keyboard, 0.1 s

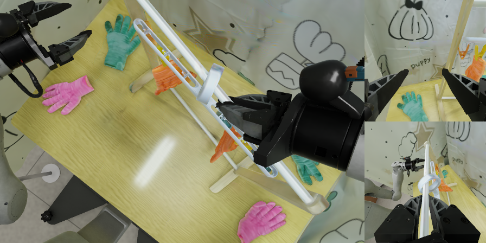R 57 336 65, -74 58 34, 66 50 56, 14. L -233 473 277, 76 26 59, 62 -3 -78, 82. Camera 783, -1 99 11, 100 1 0

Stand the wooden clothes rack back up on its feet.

R> d2 f1 w1 x14
